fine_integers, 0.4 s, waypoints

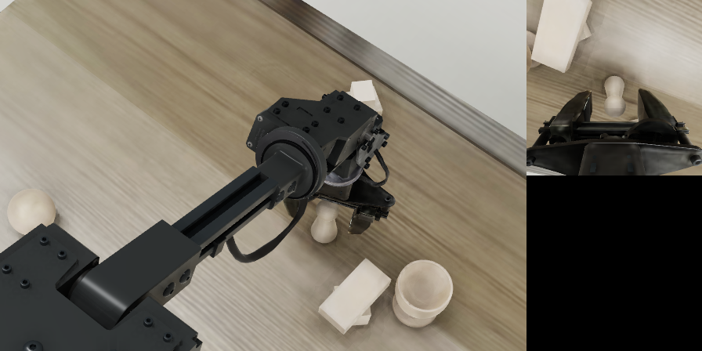R 358 3 51, 2 1 -100, -33 94 1, 44. Camera 83 -136 750, 34 26 -90, 61 -79 0
35845,319,5103,-5233,30740,151,4361

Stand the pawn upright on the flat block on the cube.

35808,312,4778,-5234,30766,156,924
